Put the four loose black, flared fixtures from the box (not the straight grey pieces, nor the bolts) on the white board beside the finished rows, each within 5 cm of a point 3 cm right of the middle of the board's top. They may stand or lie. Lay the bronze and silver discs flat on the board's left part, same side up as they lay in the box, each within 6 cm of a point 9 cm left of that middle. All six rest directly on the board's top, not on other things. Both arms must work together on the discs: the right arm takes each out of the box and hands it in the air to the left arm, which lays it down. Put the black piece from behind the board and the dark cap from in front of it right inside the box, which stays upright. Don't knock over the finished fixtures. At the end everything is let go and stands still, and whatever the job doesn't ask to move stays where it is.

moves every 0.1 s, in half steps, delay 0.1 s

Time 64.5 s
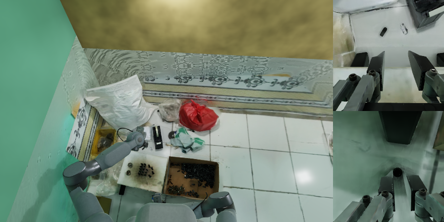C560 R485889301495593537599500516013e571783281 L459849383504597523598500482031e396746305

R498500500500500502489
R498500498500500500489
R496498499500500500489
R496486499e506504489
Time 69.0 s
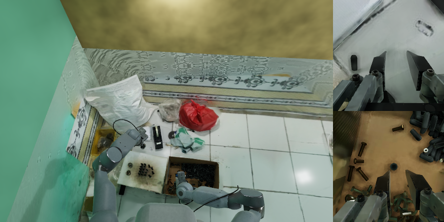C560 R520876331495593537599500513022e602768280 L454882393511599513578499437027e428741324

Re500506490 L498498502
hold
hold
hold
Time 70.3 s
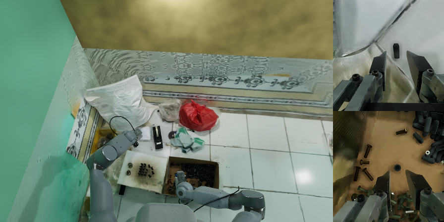C560 R520876331495593537599500513022e602768279 L439879400499597526568520429027e423736324

L496508501
hold
hold
hold
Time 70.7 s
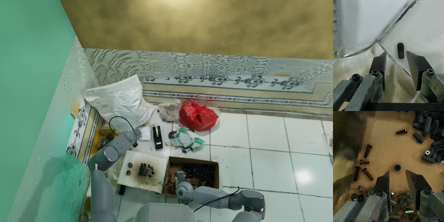C560 R520876331495593537599500513022e602768279 L437880401499596527567521429027e425738324

hold
L500506498
L500512498498498502500
L500516498
L500516498498500502500
L494514499498498502500
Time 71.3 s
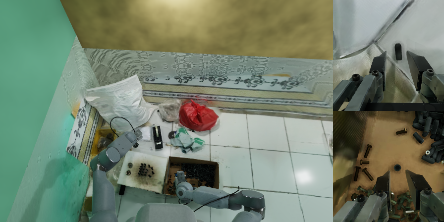C560 R520876331495593537599500513022e602768279 L438883400498597526567521429027e426741324

L494514499497498505500
L496510501
L498510500
L494512499
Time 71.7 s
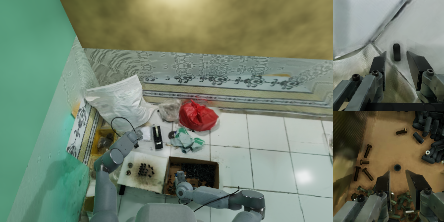C560 R520876331495593537599500513022e602768279 L438885400496597525567521429027e430744323

L497516496
L500514498
L498510500
L498508502
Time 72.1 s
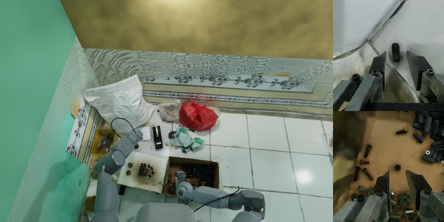C560 R520876331495593537599500513022e602768279 L437888400496597524567521429027e431747322

L498508502
L498508500
L496506501
L497506496
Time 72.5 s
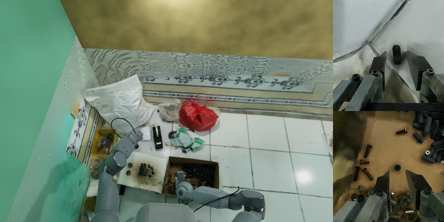C560 R520876331495593537599500513022e602768279 L437889401496597525567521429027e433749321

L500500500
hold
hold
hold
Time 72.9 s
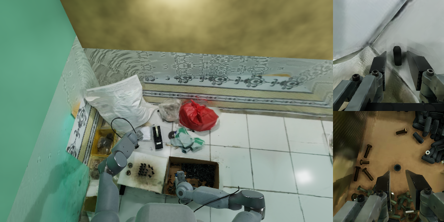C560 R520876331495593537599500513022e602768279 L438889401496597525567521429027e433749321

hold
L495500497
L495498493
L495500495500500500489
L498500498500500500489
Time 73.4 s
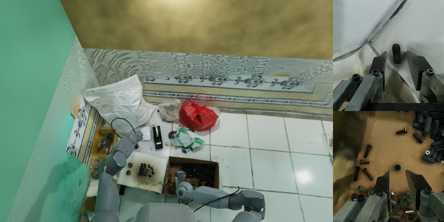C560 R520876331495593537599500513022e602768279 L437889400495597524567521429025e432749321

L498502500500500500476
L498504500500500500481
L500504502502500500491
L502502500500500500492
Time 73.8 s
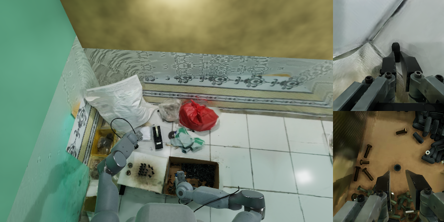C560 R520876331495593537599500513022e602768279 L437889400495597525567521429008e432749321

L501502496500500498492
L501502496500500498492
L501488496
L499474496
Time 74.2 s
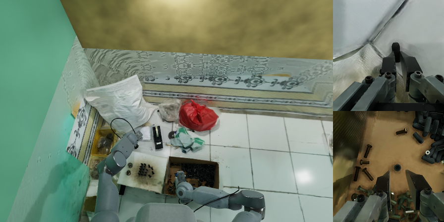C560 R520876331495593537599500513022e602768279 L437889400496597525567521429008e431747322

L501444504
L501426508
L507450507
L508482501e484490498
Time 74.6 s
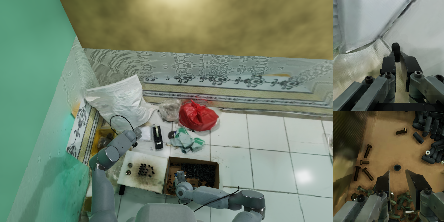C560 R520876331495593537599500513022e602768279 L436879401496597525567521429008e425738324

L503502493e489506496
hold
hold
hold
